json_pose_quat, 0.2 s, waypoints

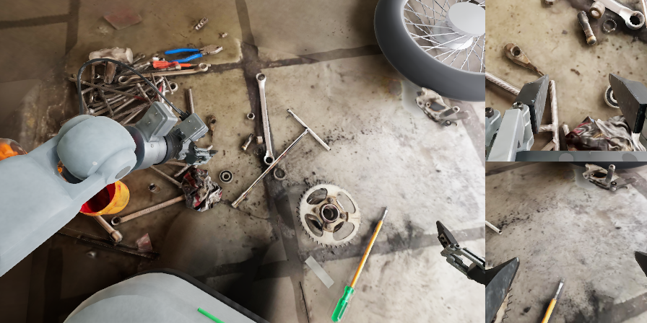R 408 -318 216, 78 23 -59, 28 -96 -1, 101. L 356 247 133, 52 -21 -83, -40 -91 -2, 55. Camera 192 64 704, 27 14 -95, 45 -89 0
{"right": {"position": [0.408, -0.318, 0.216], "rotation": [0.069, -0.882, -0.124, -0.450], "gripper": 0.101}, "left": {"position": [0.356, 0.247, 0.133], "rotation": [0.049, 0.935, -0.201, 0.286], "gripper": 0.055}}

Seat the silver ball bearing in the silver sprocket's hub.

{"left": {"position": [0.342, 0.225, 0.112], "rotation": [0.046, 0.942, -0.225, 0.244], "gripper": 0.054}}
